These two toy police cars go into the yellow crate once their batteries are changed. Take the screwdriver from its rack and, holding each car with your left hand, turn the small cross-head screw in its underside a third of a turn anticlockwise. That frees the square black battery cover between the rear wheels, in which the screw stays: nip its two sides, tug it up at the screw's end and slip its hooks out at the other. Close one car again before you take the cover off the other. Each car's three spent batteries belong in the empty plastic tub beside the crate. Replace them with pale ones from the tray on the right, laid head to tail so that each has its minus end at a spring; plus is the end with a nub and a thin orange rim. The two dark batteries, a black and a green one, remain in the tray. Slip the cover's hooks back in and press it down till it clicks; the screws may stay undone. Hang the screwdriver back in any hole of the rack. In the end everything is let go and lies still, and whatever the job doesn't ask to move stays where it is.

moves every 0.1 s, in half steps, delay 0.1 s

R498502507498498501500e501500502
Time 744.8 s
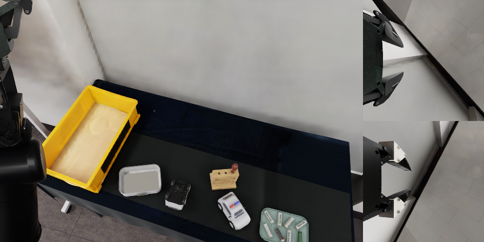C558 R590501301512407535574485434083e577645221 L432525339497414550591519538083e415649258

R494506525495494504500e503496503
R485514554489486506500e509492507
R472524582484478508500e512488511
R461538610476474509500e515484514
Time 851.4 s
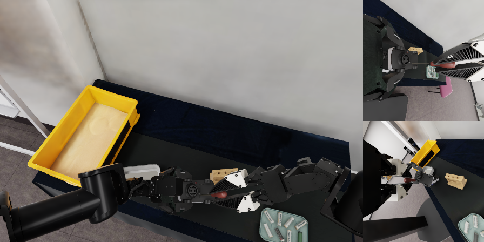C558 R521694308429570504534539414022e604600235 L511719320572567516499525403076e401637267

R501488502 L496504499
R501492502
R501494502
R501494502
R499494503
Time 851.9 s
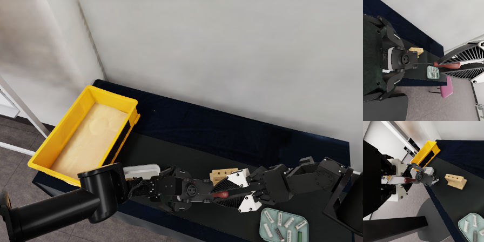C558 R522693308429570504533539414022e605599234 L511719321572568517499525403076e400637267

R499496503
hold
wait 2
R499496509500504500490e500500500
R501490532496518506490e501502497
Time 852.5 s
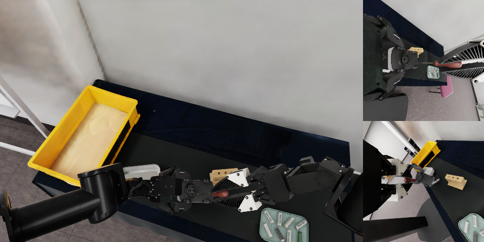C558 R522692309428570505533540414022e605599234 L511719320572568517499525403076e400637267

R505484562489536512490e502504495
R519486582483552517490e504508492
R535496587474560518490e504512488
R550506582467566520490e505514485
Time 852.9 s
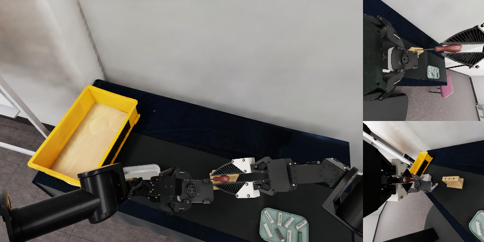C558 R524689322426564520503533405022e606600232 L511719320572568517499525403076e400637267

R558520568463568522490e505514485
R564536543458566519490e507512485
R558548513454558519490e507512485
R544546493455550518490e505512485
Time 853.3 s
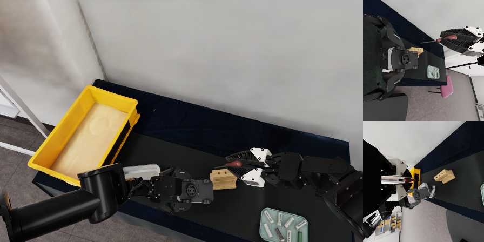C558 R536693335430561537455503411022e607602230 L511719320572568516499525403076e400637267

R533544480461540516490e504510488
R520534474468528511490e503508490
R510522480481514507490e501506496
R502506493492506503490e499502498
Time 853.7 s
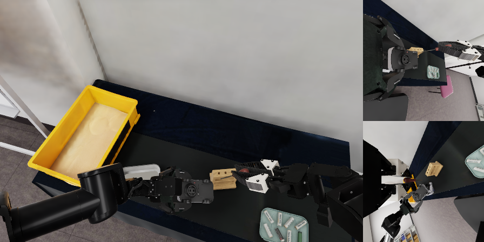C558 R542701331434564539435477428022e608603228 L511719320572568516499525403076e400637267

hold
hold
hold
hold
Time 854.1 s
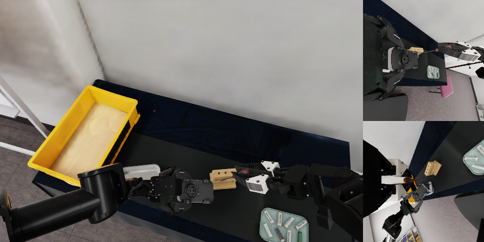C558 R542701331434565539434475429022e608604228 L511719320572568516499525403076e400637267

hold
R500502506e498502501
R504504524502508499490e494504508
R510506547501518496490e489504517
R515510565498524494490e483504525
R518510581497530492490e476506534
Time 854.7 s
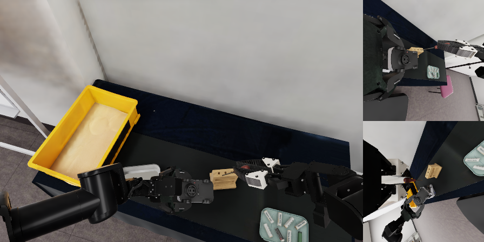C558 R544703337439566544427476436022e606604230 L511719320572568516499525403076e400637267

R522514586497534491490e471508538
R523518577493538487490e466508542
R522522568489540487490e462508543
R518522555487538488490e457508547
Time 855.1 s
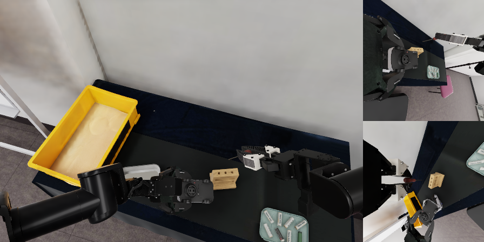C558 R550706353458572555411480458022e601606237 L511719320572568516499525403076e400637267

R512522540485536486490e453508547
R507524521482532485490e452508545
R498522505480528486490e451508541
R490520491478524487490e452506538
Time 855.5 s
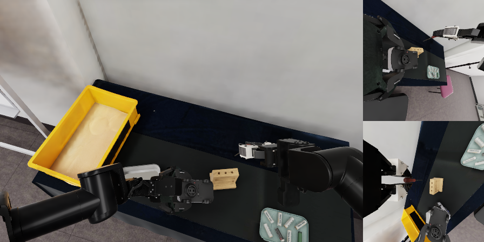C558 R555711359481582554402487485022e592607245 L511719320572568516499525403076e400637267

R484516478479520488490e453504534
R480512473481516488490e459504527
R481508471483512489490e462504524
R480504473487508492490e467502520
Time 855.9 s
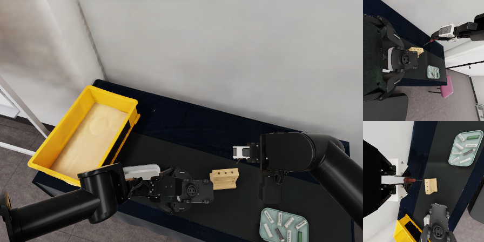C558 R553715354496590543400495500022e584608251 L511719320572568516499525403076e400637267

R484502480489504493490e476502515
R492502488492502496490e481500511
R493500498e491500505
hold
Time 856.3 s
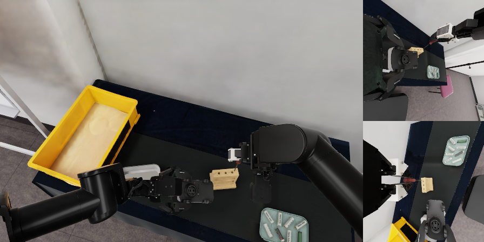C558 R550715350500593536400499504022e579608254 L511719320572568516499525403076e400637267

hold
hold
hold
R494504500
R487510500
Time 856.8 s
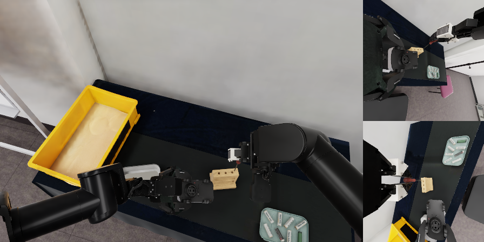C558 R550715350501593536400499504022e579608254 L511719320572568516499525403076e400637267

R487514500
R495514498
R499514498
R499516498
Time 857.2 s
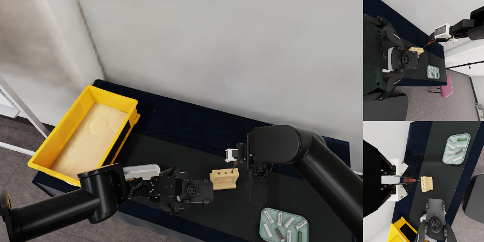C558 R549717351501593536400499504022e577609255 L511719320572568516499525403076e400637267

R499522498
R499530498
R501536496
R501536496
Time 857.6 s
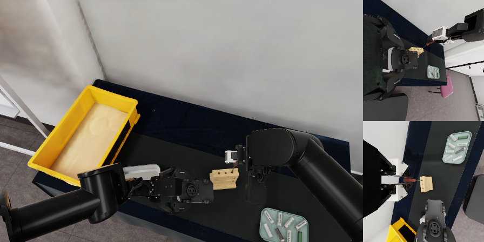C558 R549721351500593537400499504022e576611255 L511719320572568516499525403076e400637267

R499534496
R499528498
R499530496
R501532497
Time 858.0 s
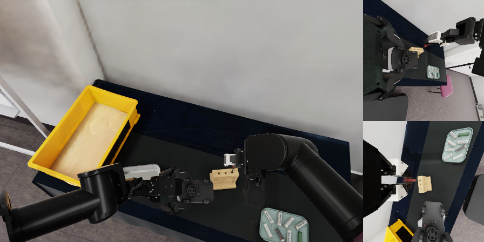C558 R549727351500593537400499504022e573613255 L511719320572568516499525403076e400637267

R501536496
R499534496
R499534496
R499530498
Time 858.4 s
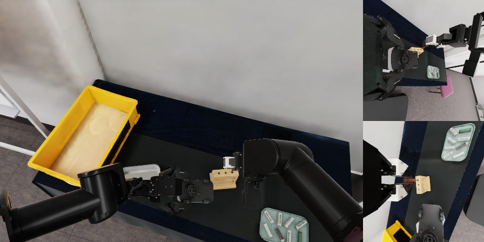C558 R549732351500593537400499504022e570615255 L511719320572568516499525403076e400637267

R501520497
R499512498
R500510500
R499510498
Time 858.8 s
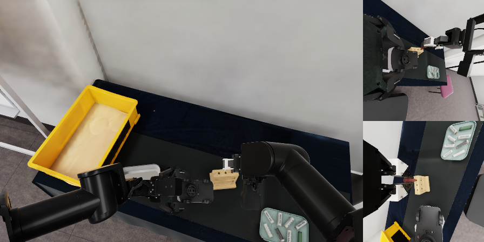C558 R549736351500593536400499504022e568616256 L511719320572568516499525403076e400637267

R501506497500500500532
R499504498500500500532
R500502500500500500529
R502502499500500500515
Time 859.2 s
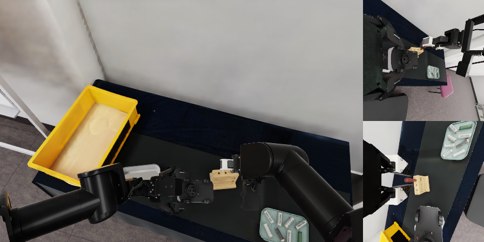C558 R548736350500593536400499504042e567616256 L511719320572568516499525403076e400637267

R499502498500500500506
hold
hold
hold
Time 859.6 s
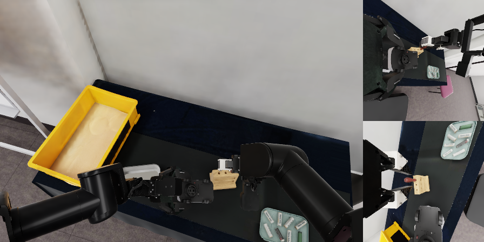C558 R548737350500593536400499504052e568616256 L511719320572568516499525403076e400637267

hold
R502488499
R500476500
R499466504
R498462507
R500462506
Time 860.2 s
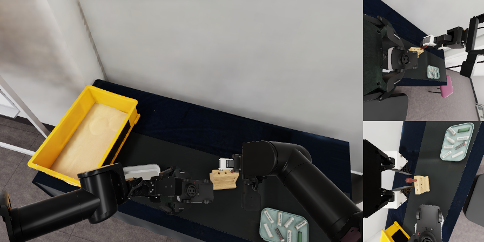C558 R549733350501593536400499504052e570615255 L511719320572568516499525403076e400637267

R500470506
R498468507
R497466503
R498464505
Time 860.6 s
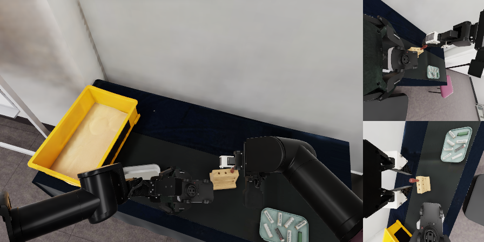C558 R549728350501593536400499504052e573613255 L511719320572568516499525403076e400637267

R500464506
R500462506
R500468506
R500480506
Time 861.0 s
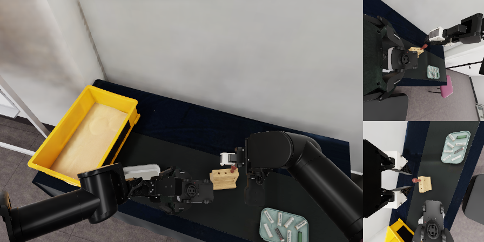C558 R549722350501593536400499504052e576611255 L511719320572568516499525403076e400637267

R499492504
R499494503
R499494503
R499494503
R499496503
R499496503
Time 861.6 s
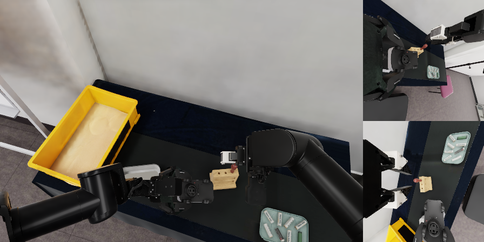C558 R549721350501593536400499504052e577611254 L511719320572568516499525403076e400637267

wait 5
R490498501501504504500e503504497
R467492501503512516500e516512486
R440484498506526530500e532524471
R434476487503540539500e546532456
